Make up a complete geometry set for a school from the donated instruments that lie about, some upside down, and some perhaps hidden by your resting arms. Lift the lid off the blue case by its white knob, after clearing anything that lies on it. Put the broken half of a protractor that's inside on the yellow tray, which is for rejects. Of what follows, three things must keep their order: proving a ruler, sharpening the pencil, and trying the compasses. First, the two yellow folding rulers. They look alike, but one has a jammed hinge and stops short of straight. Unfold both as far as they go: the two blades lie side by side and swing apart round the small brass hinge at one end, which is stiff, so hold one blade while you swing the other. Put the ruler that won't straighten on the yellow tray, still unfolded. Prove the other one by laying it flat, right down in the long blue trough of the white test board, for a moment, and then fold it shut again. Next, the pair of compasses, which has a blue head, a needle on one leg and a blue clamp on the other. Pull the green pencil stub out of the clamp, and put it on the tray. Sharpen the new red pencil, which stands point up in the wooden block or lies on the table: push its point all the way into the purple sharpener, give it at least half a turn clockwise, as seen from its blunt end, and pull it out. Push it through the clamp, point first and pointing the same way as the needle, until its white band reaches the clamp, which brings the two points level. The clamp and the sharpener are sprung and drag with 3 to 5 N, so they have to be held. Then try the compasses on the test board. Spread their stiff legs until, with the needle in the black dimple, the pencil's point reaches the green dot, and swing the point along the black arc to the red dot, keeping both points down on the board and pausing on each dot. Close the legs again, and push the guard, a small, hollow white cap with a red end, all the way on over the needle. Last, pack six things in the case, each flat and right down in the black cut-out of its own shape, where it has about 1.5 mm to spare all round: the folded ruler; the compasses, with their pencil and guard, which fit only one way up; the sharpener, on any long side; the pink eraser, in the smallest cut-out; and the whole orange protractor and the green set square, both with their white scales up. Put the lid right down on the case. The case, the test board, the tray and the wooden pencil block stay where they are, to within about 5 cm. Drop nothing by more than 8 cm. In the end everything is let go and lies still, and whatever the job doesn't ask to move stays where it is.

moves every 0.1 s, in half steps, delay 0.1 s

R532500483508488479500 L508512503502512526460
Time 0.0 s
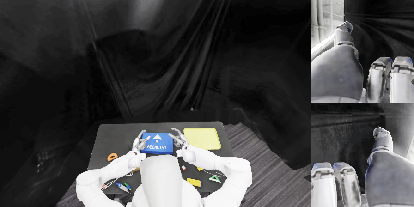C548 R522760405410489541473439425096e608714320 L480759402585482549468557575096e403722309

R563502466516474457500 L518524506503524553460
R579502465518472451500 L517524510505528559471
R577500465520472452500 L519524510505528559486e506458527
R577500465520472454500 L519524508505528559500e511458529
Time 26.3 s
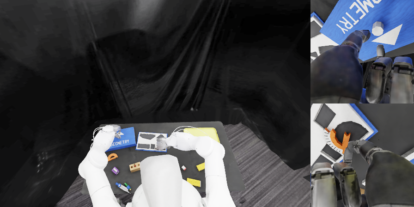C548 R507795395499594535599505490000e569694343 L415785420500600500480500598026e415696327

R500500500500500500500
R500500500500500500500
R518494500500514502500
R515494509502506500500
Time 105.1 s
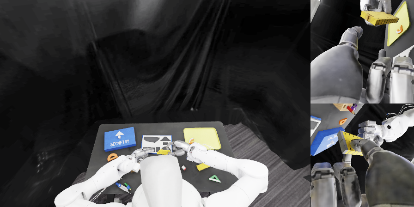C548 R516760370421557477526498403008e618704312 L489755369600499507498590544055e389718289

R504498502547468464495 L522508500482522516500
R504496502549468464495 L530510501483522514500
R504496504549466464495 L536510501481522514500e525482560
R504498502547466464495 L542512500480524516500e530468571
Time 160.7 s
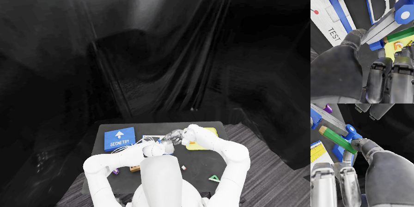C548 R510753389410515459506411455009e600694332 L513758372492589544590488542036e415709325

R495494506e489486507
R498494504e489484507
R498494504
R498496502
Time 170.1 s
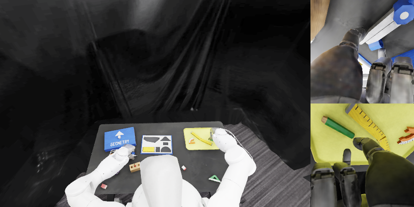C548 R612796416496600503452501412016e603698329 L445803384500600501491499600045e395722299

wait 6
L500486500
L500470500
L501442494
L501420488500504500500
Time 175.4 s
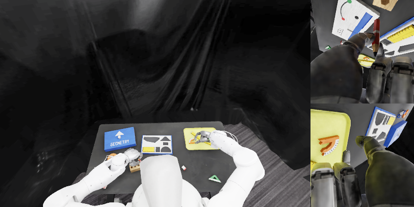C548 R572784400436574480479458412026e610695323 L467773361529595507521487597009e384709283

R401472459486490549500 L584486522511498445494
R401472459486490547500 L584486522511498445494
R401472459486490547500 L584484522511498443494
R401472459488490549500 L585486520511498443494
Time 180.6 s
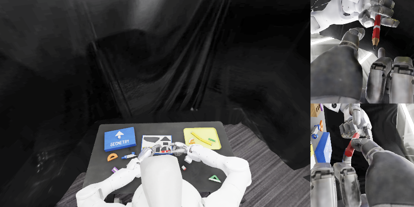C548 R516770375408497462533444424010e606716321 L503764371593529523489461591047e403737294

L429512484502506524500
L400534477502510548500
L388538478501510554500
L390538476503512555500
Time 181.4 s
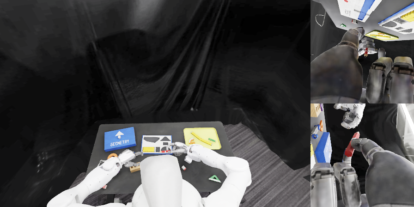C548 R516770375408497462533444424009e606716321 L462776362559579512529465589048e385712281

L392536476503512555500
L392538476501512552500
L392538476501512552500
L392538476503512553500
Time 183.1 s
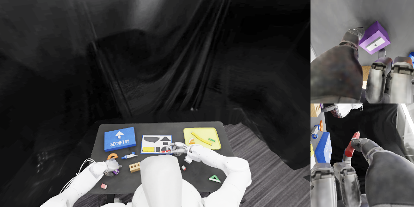C548 R516770375408497462533444424009e606716321 L415801352486599510561500579048e381704274

L500506502
L500504500
hold
hold
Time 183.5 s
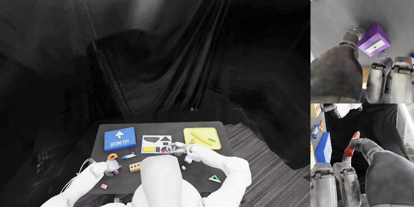C548 R516770375408497462533444424009e606716321 L415802352486599510561500579048e382705274

hold
L500500500500500500460
L500500500500500500460
L500500500500500500472
L500500500500500500472
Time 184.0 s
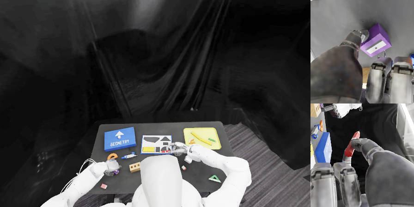C548 R516770375408497462533444424009e606716321 L415802352486599510561500579031e382705274

L500500500500500500472
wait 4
R496492502490512501494 L500486500
R490482505480524500494 L500470500
R490480505478526500494 L515448511502500500490
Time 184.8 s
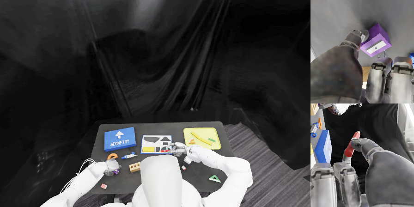C548 R515769375405494468529440426009e607716320 L415800352486599510561500579031e381704274

R490480505478526500494 L530432523
R490482505478528500494 L555434541506500503490
R490482505478528502494 L575440555508502505490
R490482505478526502494 L583442560508502503490
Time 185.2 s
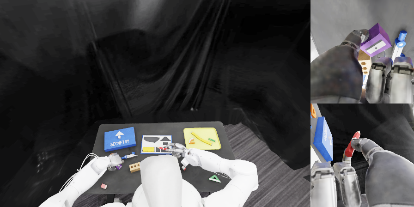C548 R513765376401491487516429431009e612714316 L421788357485598512561499580031e381702273

R490480505478526500494 L583442560508502503490
R488480505478526500494 L583442560506502503490
R488482505478526500494 L583440560506502503490e520500570
R490482505478526502494 L583440560508502503490e525492575
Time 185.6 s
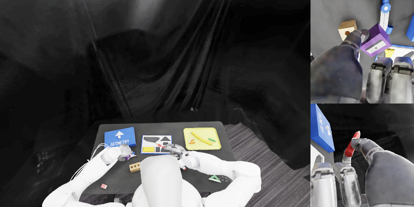C548 R510760378401490512502417445009e614712314 L441774371483597517562497578031e385706286

R490480505478526502494 L583438562510502503490
R488482503480522500494 L583442558506502503490
R488484505484520501494 L583442558506502503490
R483488511490512501494 L585440558508502503490e549474579
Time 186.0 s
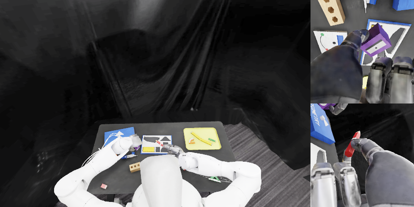C548 R508756379405493532493409459009e614713314 L459762384480595523563494578031e392705302

R476490516 L585440558508502503490e553462577
R476492518 L583438560508502503490
R478494516 L583442558506502503490
R487496509 L549466531
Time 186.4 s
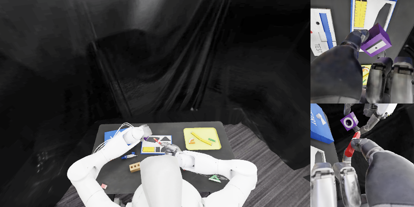C548 R503754382407493535492408462009e611714317 L477749397479594528564491577031e403701317

R496498502 L516492505e509486509
L500500500e500488502
hold
hold
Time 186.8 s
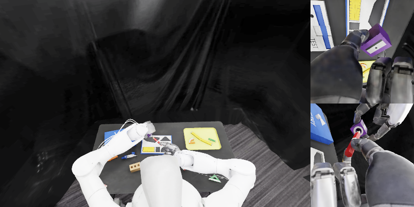C548 R502754383407493535492408462009e610715318 L481747399478593529564491576031e407698322

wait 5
R495498506491506493494
R489496509483510486494
R485494509491504491494
R485494511496500496494
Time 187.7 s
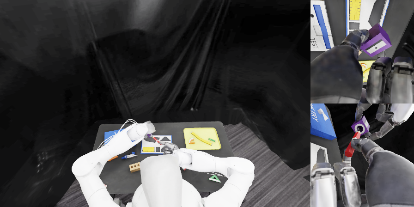C548 R501754384408501539485406469009e608714320 L481746399478593529564491576031e407698322

R485496513
R485496511
R491498505
R493498505
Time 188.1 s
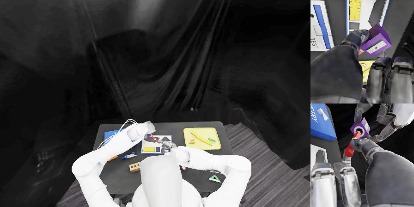C548 R498753386408503539484406470009e605713323 L481746399478593529564491576031e407698322

R491498509
R489498507e491488513
R491498505e491486513
R493496507
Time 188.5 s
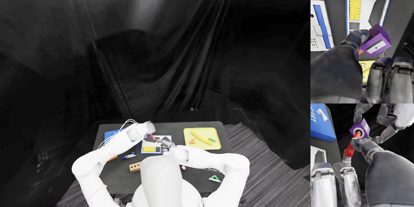C548 R496753388408503539484406471009e604712325 L481746399478593529564491576031e407698322

R493498505
R494498503
R493498505
R493498505
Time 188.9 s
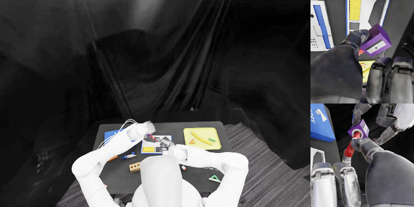C548 R495752389408503539484406470009e602712326 L481746399478593529564491576031e407698322

R496498504
R496500504
R495500506e493486511
R496500504e495484510
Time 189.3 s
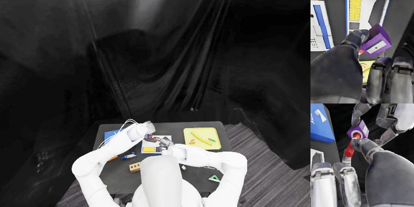C548 R494752390408503539484406470009e601712327 L481746399478593529564491576031e407698322

R496498504
R496500504
R496500504
R496498504
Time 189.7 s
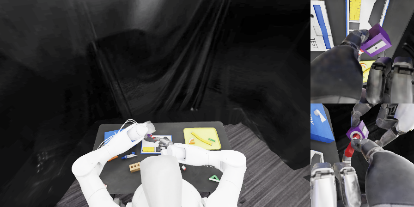C548 R493751391408503539484406470009e600710329 L481746399478593529564491576031e407698322

R496500504
R496500504
Re495488506
Re497488506
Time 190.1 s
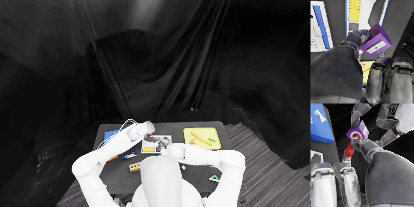C548 R492752391408503539484406470009e599710329 L480746400478593529564491577031e407698322

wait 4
L502500498
L502500498
L504500496
L504500496
L502502498
L502502498
L504500496
R500496498489498509494 L502500496503502494490
R500494498476496516494 L502498496505504488490
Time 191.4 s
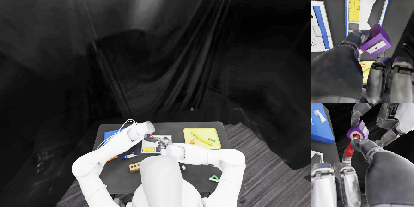C548 R492751391408503539485405472009e599708330 L480746400479593530564490576031e407698321

R500494498472496518494 L502498496507506487490
R500494498472498518494 L500498496507506487490
R500494498474498518494 L500498496507504487490e481492484
R500494498474498518494 L502498496507504487490e483490484
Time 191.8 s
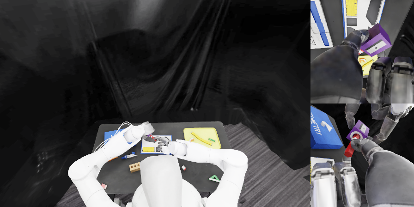C548 R492750391407499537497401490009e601708329 L480746399487593535565481574031e403700318

R500494498472498520494 L500496496507504487490
R500494498472498520494 L500498496507504487490
R500494498474498518494 L500500496507504487490
R500494500474498518494 L500500496507504489490
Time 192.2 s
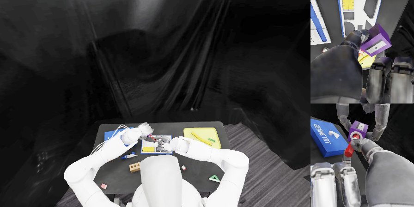C548 R492749390407493536513402514009e602709328 L480745399499591541564469570031e399700314

R498494500474500520494 L500498496505504488490
R500494498474500520494 L502498496505504486490
R500496498474500520494 L502500496507504487490
R500494498474500520494 L500498496507504487490e489496487
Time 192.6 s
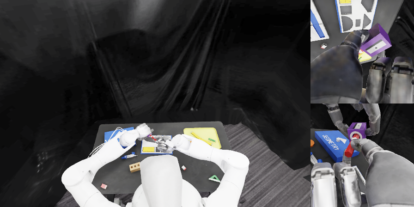C548 R491748389408487537527410534009e602711327 L480745398508589546563460567031e397701311

R498494498474500520494 L500498496507504487490e489494489
R498494498474502520494 L500498496507504487490
R498496498472502520494e498498502 L500500496505504486490
R500494500474500520494e498496504 L500500496507504487490
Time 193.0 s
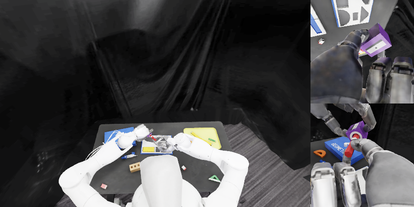C548 R491747388411481541540424551009e602713326 L480744398518585550560450562031e395702308

R500494500476502520494 L502498496507504487490
R498496498474504520494 L502500496505504488490
R498494498474502520494 L500500496507504487490
R500494498474502520494 L500498496507504487490
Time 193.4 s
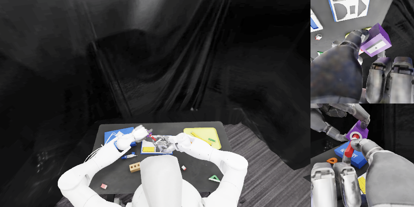C548 R491746388414477546551443565009e601714326 L480743398528579554556441558031e393704306

R498496498474504520494 L502500496505502486490
R498496498476504522494 L502500496505502486490
R498496498476504522494 L500500496507504487490
R498494498474504520494 L500500496507504487490
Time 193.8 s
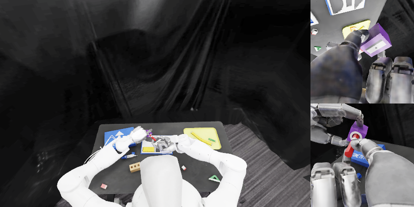C548 R491745387419474552558463572009e601717325 L480743397536574557551434555031e393705304

R498496498474504520494 L501500494507504487490e498498498
R498496498476504522494 L502500496507502487490e498498498
R500494500476506522494 L502498496507502489490
R500496498476506522494 L502500496505504488490
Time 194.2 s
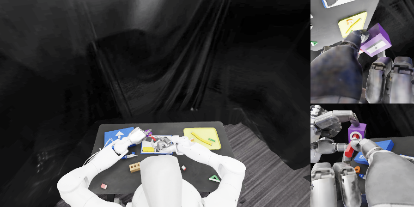C548 R490743386426472561565490575009e600723322 L479742397545566561544425549031e392706303

R498496498476506522494 L502500496505504486490
R498496498474506522494 L501502494507502487490
R498496498476506522494 L501500494507502487490
R498496500476506520494 L502500496507504487490
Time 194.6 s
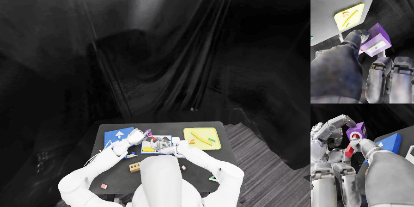C548 R490742386433473569568516572009e599731317 L479742396552558563536418545031e392708302

R500496500476508520494 L502500496505504486490
R500498498476508522494e488536473 L503502494505502488490
R500496498476508522494e485542469 L503502494507502489490
R498496498478508522494 L502500496507504487490
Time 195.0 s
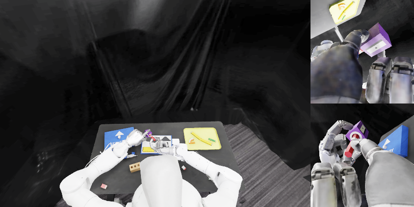C548 R490741385440475576567537565009e597736314 L479741396558550564529414541031e393710302

R498496500478510522494 L502500496507504487490
R498496500476510522494 L502502496505502486490
R500496500478508522494e475542462 L502502496505502486490
R500496498478508522494e470548453 L503500494507502489490e509534493
